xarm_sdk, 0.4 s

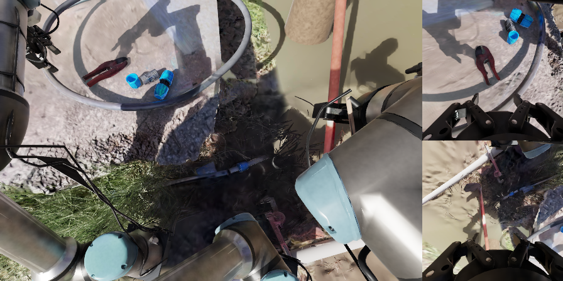R 373 -286 613, 49 -2 -87, 3 100 -1, 88. L 553 616 488, 3 -16 -99, -91 -41 4, 88. Camera 100 -105 1033, 39 18 -90, 20 -97 -11
right.set_servo_cartesian([372.8, -286.1, 612.7, -179.5, 29.5, 178.6])
right.set_gripper_position(850)
left.set_servo_cartesian([553.4, 616.2, 488.0, 177.8, -8.9, -65.3])
left.set_gripper_position(850)

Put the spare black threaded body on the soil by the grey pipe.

left.set_servo_cartesian([489.3, 668.6, 543.8, 185.2, -17.0, -85.7])
